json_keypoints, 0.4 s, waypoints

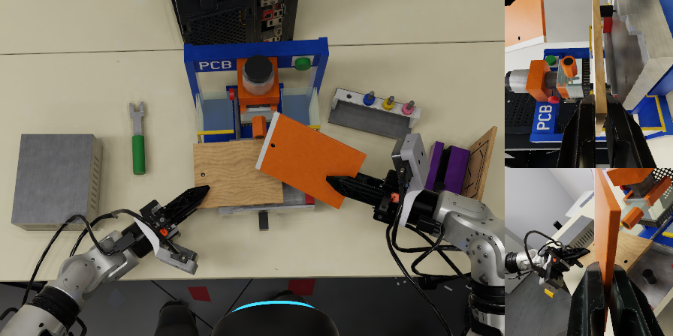R 274 -97 191, 37 92 -16, 72 -39 -57, 4. L 278 86 98, 61 -79 0, 0 0 -100, 6. Camera 70 13 938, 28 0 -96, 0 -100 0
{"right": {"points": [229.4, -207.3, 209.8, 265.2, -92.8, 197.4, 282.4, -102.1, 183.7]}, "left": {"points": [204.5, 180.8, 97.5, 278.4, 86.2, 84.7, 278.3, 86.2, 110.7]}}

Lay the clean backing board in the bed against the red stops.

{"right": {"points": [229.4, -207.0, 209.6, 266.4, -93.3, 196.1, 280.9, -101.1, 184.6]}, "left": {"points": [206.7, 175.5, 93.4, 280.5, 80.9, 84.0, 280.5, 81.0, 104.0]}}
